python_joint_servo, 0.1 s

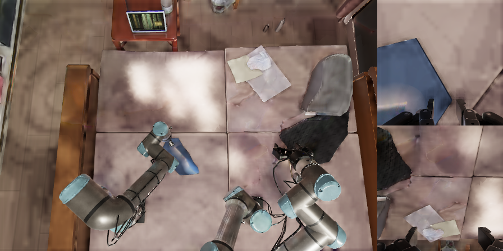R joints 46 -127 110 -96 -69 -42, 378 -418 441, 51 0 -86, -3 100 -2, 88. L joints 50 -73 119 -134 -95 15, 444 139 26, -7 -5 -100, 81 58 -9, 36. Camera 309 24 1387, 16 -1 -99, 0 -100 1
right.servo_j([0.797, -2.220, 1.919, -1.670, -1.206, -0.734])
right.gripper.move(0.088)
left.servo_j([0.875, -1.281, 2.082, -2.346, -1.657, 0.259])
left.gripper.move(0.036)

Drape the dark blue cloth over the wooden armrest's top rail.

left.servo_j([0.878, -1.275, 2.088, -2.358, -1.657, 0.261])
